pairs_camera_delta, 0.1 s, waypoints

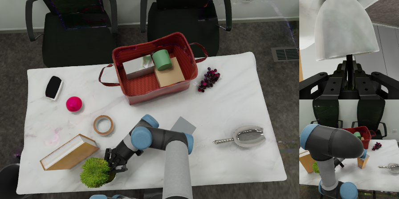R -185 304 948, -66 74 13, 67 66 -35, 7. Camera 1104, 1 -28 -96

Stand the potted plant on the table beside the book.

position x=+0 y=-1 z=+0 rotation rx=+0.1 ry=+0.1 rz=+0.0 grip=+35
